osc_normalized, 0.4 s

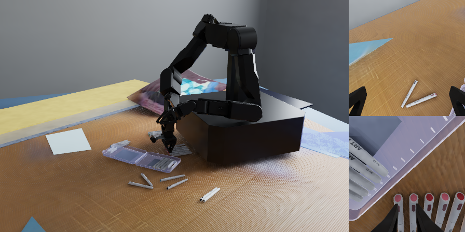R 332 41 38, -7 -1 -100, -2 -100 1, 21. L 445 227 295, 93 0 -38, -13 -94 -31, 99. Camera 908 1682 881, -32 -88 -34, -94 35 0

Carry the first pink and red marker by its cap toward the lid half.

[0.001, 0.002, -0.002, -0.001, 0.001, 0.000, 0.57, 0.000, 0.000, 0.000, 0.000, 0.000, 0.000, -1.00]
